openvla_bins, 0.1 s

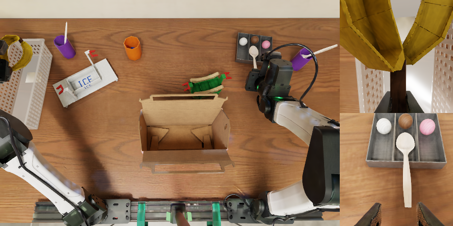R 308 -142 792, 8 -53 85, 99 11 -3, 33. L -532 -118 725, -11 7 99, 99 5 11, 12. Camera 788, 1 -33 -94

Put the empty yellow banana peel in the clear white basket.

128 128 128 128 128 128 94 128 128 128 128 128 128 0
